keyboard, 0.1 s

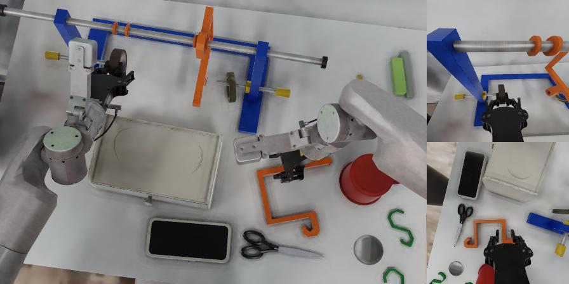R 127 1045 232, -33 94 -6, -17 0 99, 35. L -198 1013 419, 17 53 83, 99 -6 -16, 18. Camera 1100, 0 97 26, 100 0 0

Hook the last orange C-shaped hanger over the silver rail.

R> x1 L> a2 x18
